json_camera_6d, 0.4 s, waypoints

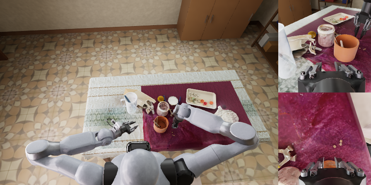R 266 269 1266, -8 53 85, -30 80 -53, 30. L -22 240 1201, 64 -11 76, 62 65 -43, 35. Camera 1281, 0 -55 -83
{"right": {"position": [0.266, 0.269, 1.266], "rotation": [0.952, 0.290, -0.094, -0.295, 0.798, -0.525], "gripper": 0.030}, "left": {"position": [-0.022, 0.240, 1.201], "rotation": [0.445, -0.751, -0.488, 0.623, 0.651, -0.434], "gripper": 0.035}}

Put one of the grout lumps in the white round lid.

{"right": {"position": [0.270, 0.305, 1.271], "rotation": [0.950, 0.279, -0.143, -0.311, 0.789, -0.530], "gripper": 0.030}, "left": {"position": [-0.022, 0.240, 1.201], "rotation": [0.445, -0.750, -0.489, 0.621, 0.652, -0.434], "gripper": 0.036}}
